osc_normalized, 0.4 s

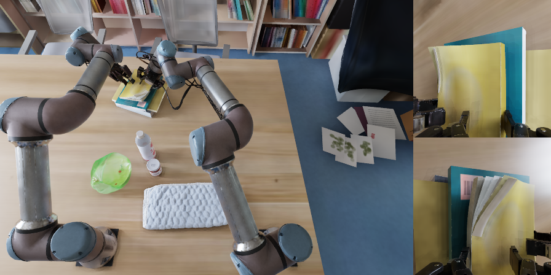R 760 244 114, 13 48 -87, 24 83 50, 56. L 781 337 108, -15 -55 -82, 21 79 -57, 47. Camera -88 -49 1037, 50 -2 -86, 0 -100 2

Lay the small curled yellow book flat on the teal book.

[0.001, 0.002, -0.013, 0.000, 0.000, 0.000, -0.25, 0.001, 0.003, -0.012, 0.000, 0.000, 0.000, -0.06]
